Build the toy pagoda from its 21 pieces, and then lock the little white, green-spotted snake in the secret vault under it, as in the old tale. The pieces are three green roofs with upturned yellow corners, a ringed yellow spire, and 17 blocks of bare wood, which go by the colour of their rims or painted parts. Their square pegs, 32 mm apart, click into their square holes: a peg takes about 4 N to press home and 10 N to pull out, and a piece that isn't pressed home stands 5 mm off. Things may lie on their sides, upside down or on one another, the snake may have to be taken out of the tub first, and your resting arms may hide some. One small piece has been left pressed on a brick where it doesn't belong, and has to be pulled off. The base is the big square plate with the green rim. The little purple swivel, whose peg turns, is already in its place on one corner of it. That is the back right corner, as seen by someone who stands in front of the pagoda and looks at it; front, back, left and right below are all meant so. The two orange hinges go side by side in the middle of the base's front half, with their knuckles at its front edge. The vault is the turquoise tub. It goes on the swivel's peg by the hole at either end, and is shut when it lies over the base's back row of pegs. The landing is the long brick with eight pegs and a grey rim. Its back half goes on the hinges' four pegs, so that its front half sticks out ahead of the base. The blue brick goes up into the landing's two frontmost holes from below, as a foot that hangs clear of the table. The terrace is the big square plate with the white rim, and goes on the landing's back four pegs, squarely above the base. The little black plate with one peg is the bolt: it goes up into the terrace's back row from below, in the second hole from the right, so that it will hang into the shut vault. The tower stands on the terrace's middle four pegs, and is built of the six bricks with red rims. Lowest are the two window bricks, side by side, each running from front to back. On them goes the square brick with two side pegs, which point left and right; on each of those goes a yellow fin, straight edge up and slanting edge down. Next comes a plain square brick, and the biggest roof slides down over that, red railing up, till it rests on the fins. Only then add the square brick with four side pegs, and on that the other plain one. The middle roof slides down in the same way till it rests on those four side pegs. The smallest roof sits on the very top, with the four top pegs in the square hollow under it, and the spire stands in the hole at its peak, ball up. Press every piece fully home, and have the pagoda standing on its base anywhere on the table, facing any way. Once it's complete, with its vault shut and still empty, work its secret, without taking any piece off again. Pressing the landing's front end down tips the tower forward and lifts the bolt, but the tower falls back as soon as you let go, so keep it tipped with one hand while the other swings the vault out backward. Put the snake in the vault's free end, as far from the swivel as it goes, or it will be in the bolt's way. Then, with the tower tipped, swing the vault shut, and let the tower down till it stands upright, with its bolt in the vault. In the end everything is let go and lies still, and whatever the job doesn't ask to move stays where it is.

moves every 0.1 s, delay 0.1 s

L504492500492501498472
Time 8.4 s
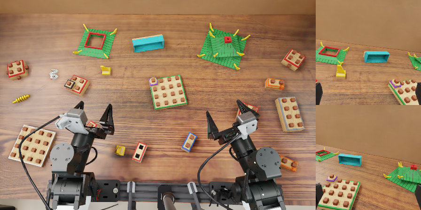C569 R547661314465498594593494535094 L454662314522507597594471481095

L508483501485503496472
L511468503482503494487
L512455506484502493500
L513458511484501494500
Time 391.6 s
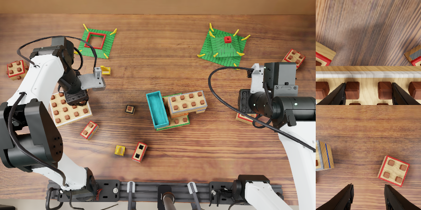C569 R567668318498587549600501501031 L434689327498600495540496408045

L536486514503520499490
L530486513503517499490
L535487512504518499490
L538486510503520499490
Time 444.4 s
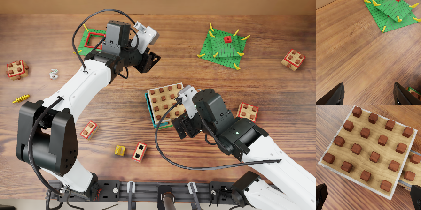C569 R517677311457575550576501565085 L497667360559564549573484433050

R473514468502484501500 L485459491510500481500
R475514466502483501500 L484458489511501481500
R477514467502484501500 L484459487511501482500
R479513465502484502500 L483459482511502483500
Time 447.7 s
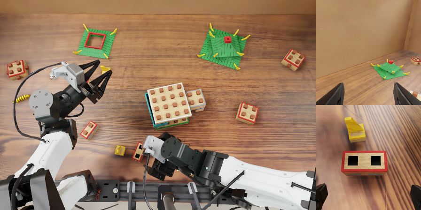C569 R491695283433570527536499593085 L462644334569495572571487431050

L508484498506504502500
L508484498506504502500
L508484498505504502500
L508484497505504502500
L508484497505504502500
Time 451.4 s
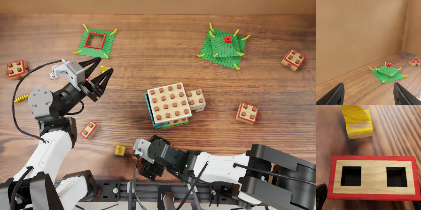C569 R483710284435572524534500594085 L464640334571493570569491428050

R486489508502501505500
R488488507502501504500
R488489507502501504500
R488488507502501504500
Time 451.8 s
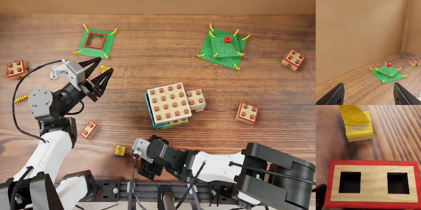C569 R482710284435572524534500594085 L464641334571493570569491428050

R488489507502501504500
R488488507502501504500
R488488507502501504500
R488488507502501504500
R489488507502501504500
R489488507502501504500
R491491506502501503500
R493492505501501503500
R493492505501501503500
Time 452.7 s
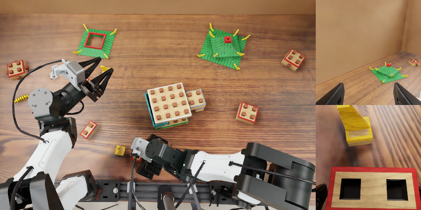C569 R481709285434571524534500594085 L464641334571493570569491428050

R493492505501501503500
R493492505501501503500
R493492505501501503500
R494493505
R496496504
R498498502
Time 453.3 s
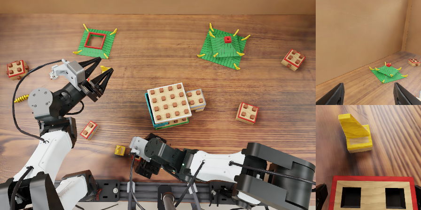C569 R479708285433570525534500594085 L464641334571493570569491428050

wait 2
R500499502
R500499502
R500500502501501500460
R500499502501501500460
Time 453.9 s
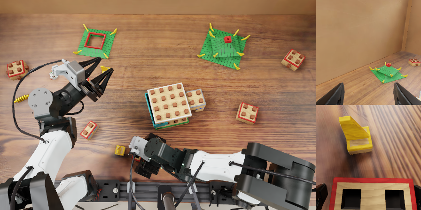C569 R479707285432569525534500594074 L464641334571493570569491428050

R500500502500501500460
R500500502500501500460
R500500501500500500460
R500500501500500500460
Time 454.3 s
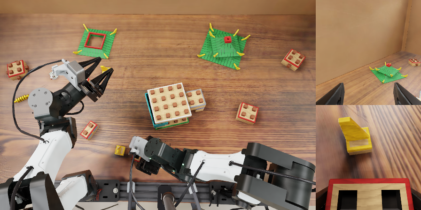C569 R479707286432569525534500594063 L464641334571493570569491428050

R500485501
R500471501
R494447504500501503490
R485429508500502507490
R481420512499503509490
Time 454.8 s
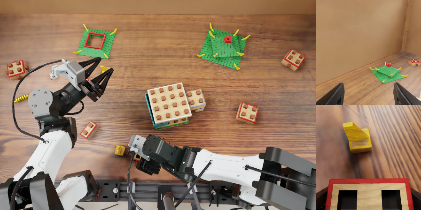C569 R480700285436573524535500594063 L464641334571493570569491428050

R483420513497504510490
R490422512495504510490
R495421509494504510490
R502420506494504510490
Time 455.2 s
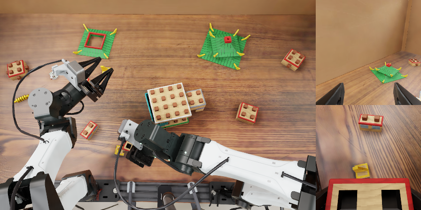C569 R475676289433570524538505592063 L464641334571493570569491428050

R506419503495504510490
R514421499495504510490
R519422497495504510490
R525425493495504510490
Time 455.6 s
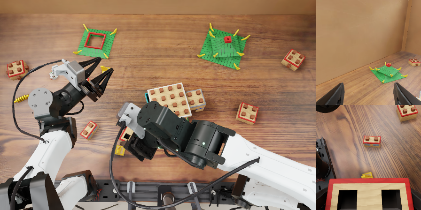C569 R478652289430567523542513590063 L464641334571493570569491428050

R529427491495504510490
R534431487495503509490
R538433485495503509490
R526445490491505513490
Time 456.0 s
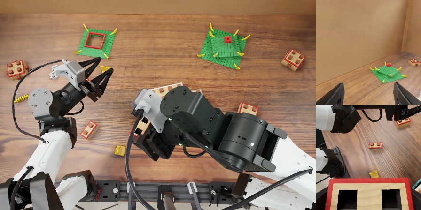C569 R488630285427564522544521587063 L464641334571493570569491428050

R514455497487507516490
R498475507482508516490
R486487513479508516490
R480494517478507516490
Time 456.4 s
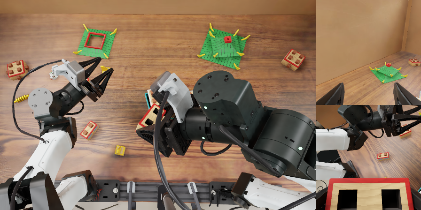C569 R490615287418552523546537580063 L464641334571493570569491428050

R480504518476505514490
R482510520474504512490
R484511521473503512490
R487510522473502513490
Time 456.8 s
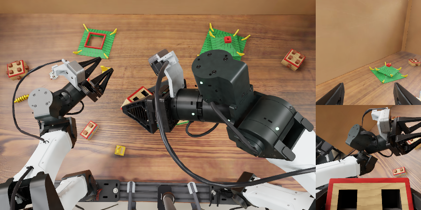C569 R483611295410538522542560568063 L464641334571493570569491428050

R490510522473502513490
R494511523472500513490
R496512523472499513490
R501514524471498513490
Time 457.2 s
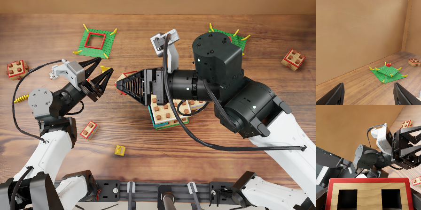C569 R479610305405524519531579552063 L464641334571493570569491428050

R504515523471496512490
R508518525470495512490
R509521526469493511490
R503528527472492507490
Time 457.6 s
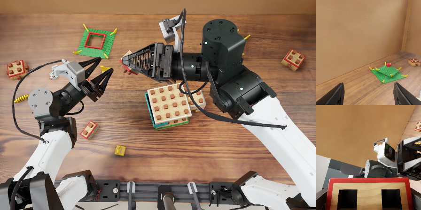C569 R480610316402509516514593535063 L464641334571493570569491428050

R495532528476492504490
R489534528480493503490
R493527519485495501490
R492527519488497500490
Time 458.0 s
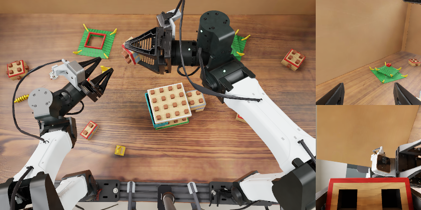C569 R478616327400503508505598517063 L464641334571493570569491428050

R490525522492498501490
R487529529492498501490
R490524523492499500490
R492520522494499500490
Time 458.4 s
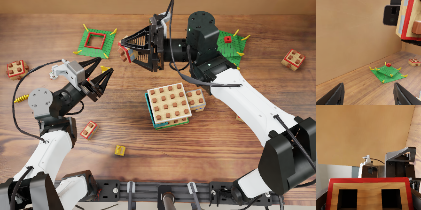C569 R474626334400502506503600508063 L464641334571493570569491428050

R493514520497499502490
R492516521498499502490
R494520519496499501490
R497513514497499500490
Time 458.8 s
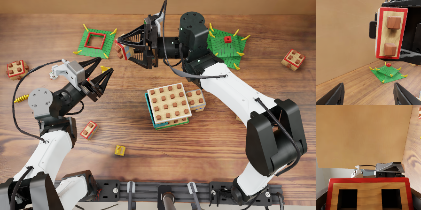C569 R470632340400501504501600505063 L464641334571493570569491428050

R499508511
R500505510499500501490
R500507510
R500509510
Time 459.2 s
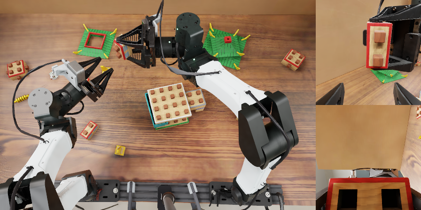C569 R469635343400500503500600502063 L464641334571493570569491428050

R500508509
R500506509500500501490
R500505509
R501506508
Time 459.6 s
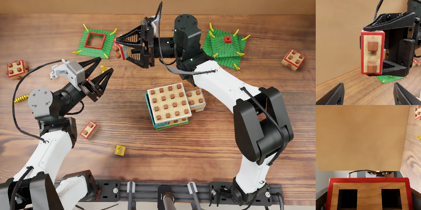C569 R468638345400500503500600501063 L464641334571493570569491428050

R502504507
R503501505
R503499505
R503499505
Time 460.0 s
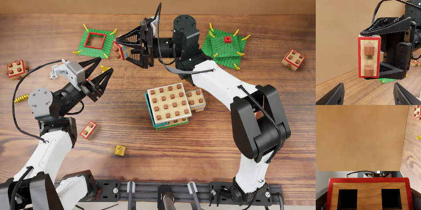C569 R467640345400500503500600500063 L464641334571493570569491428050

R503499505
R503500505
R503501505
R503501504
R502500503
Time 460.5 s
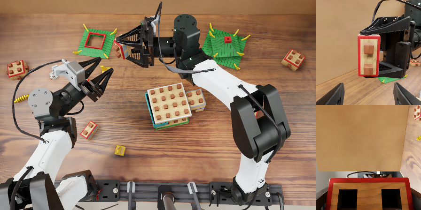C569 R467639346400500503500600500063 L464641334571493570569491428050

R502500502
R502500503
R502500503
R502500503
R502500502
R502500503
R501500502
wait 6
L507498507
L513496515501500500500
L517494522
L513494524502496501500
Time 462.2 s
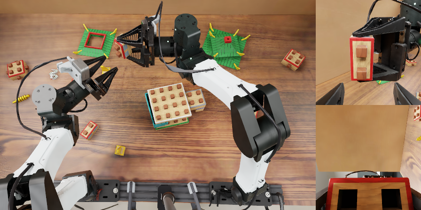C569 R468639347400499503500600500063 L468640335574493567566490426050

L510494522503495501500
L506495519502494501500
L504497517502495501500
L503497515502495501500
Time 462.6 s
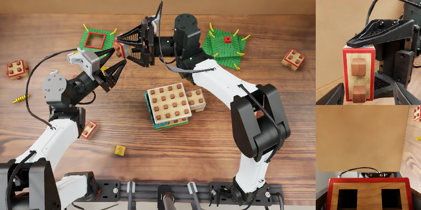C569 R468639347400499503499600501063 L474639340574493567566491426050

L502498513501496500500
L501498510501496500500
L500497510501496500500
L501497511501497500500
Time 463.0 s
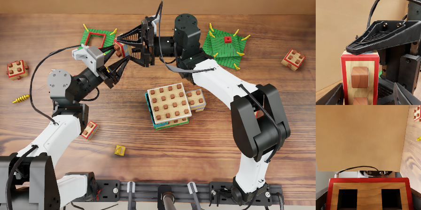C569 R468639347400499503499600501063 L476639343573493568567492426050

L502498511501497500500
L500499509501497500500
L499499506501497500500
L497498505501497501500
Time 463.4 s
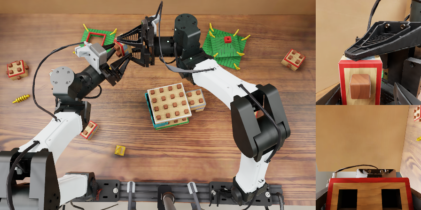C569 R468639347400499503499600501063 L477639345573493568567492426050

L497498505501497501500
L497498504501497500500
L497498504501497500500
L498498503
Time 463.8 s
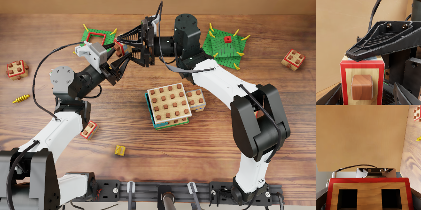C569 R468639347400499503499600501063 L477639345573493568568492427050

L498498503
L497498503
L497498503
L497498503
L497498503
L497498503
L497498503
L497498503
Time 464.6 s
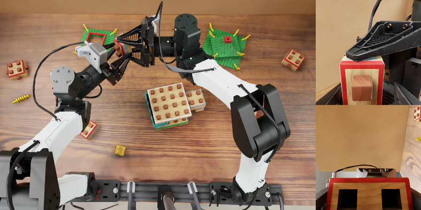C569 R468639347400499503499600501063 L477639345573493568568492427050

L498498503
L498498502
L499499501
hold
